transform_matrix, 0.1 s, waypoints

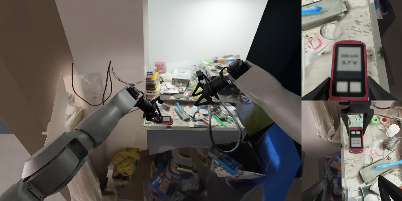R 732 -146 169, 7 69 -72, 100 -7 3, 68. L 761 19 22, -4 -69 -72, -100 6 1, 51. Base. Camera 153 60 574, 81 1 -58, 1 -100 0
right matrix: 0.030 0.997 0.068 0.732 0.724 -0.069 0.686 -0.146 0.689 0.029 -0.724 0.169; gripper: 0.068
left matrix: -0.039 -0.998 -0.044 0.761 -0.717 0.059 -0.695 0.019 0.696 0.005 -0.718 0.022; gripper: 0.051
base: 0.000 0.000 0.000

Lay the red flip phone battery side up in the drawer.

right matrix: 0.038 0.997 0.068 0.733 0.723 -0.074 0.687 -0.145 0.690 0.023 -0.724 0.168; gripper: 0.069
left matrix: -0.039 -0.998 -0.043 0.760 -0.720 0.058 -0.691 0.019 0.692 0.004 -0.722 0.020; gripper: 0.065
